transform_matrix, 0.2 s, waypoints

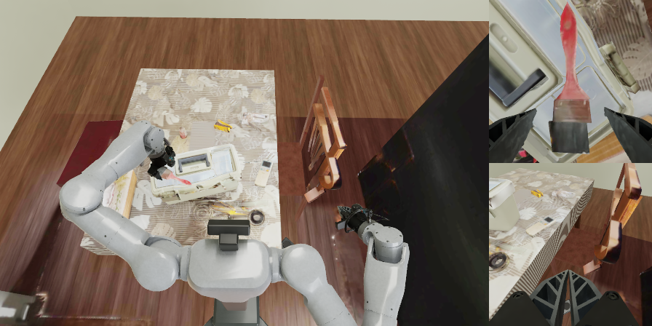R 247 -403 249, 75 29 -60, 37 -93 1, 0. L 420 304 209, -2 -4 -100, -91 42 0, 78. Camera -165 -40 1253, 52 0 -86, 1 -100 0
right matrix: 0.554 0.370 0.746 0.247 0.231 -0.929 0.289 -0.403 0.800 0.012 -0.600 0.249; gripper: 0.000
left matrix: -0.423 -0.906 -0.019 0.420 -0.905 0.423 -0.044 0.304 0.048 -0.002 -0.999 0.209; gripper: 0.078

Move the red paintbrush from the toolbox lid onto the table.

left matrix: -0.425 -0.905 -0.024 0.420 -0.904 0.426 -0.043 0.304 0.050 0.003 -0.999 0.198; gripper: 0.075
